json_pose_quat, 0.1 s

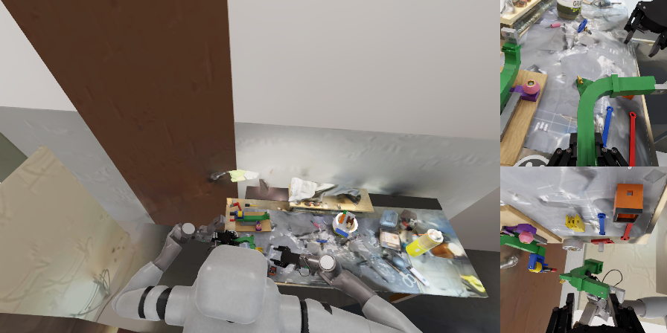R 267 -147 151, 29 80 -53, -96 27 -12, 44. L 335 38 105, 9 -89 -45, -97 -19 18, 20. Camera -102 -39 1193, 65 4 -76, 8 -100 2
{"right": {"position": [0.267, -0.147, 0.151], "rotation": [0.417, -0.549, 0.679, 0.251], "gripper": 0.044}, "left": {"position": [0.335, 0.038, 0.105], "rotation": [0.390, 0.685, -0.505, 0.352], "gripper": 0.020}}

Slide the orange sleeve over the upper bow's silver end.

{"right": {"position": [0.258, -0.151, 0.142], "rotation": [0.415, -0.541, 0.686, 0.253]}, "left": {"gripper": 0.007}}
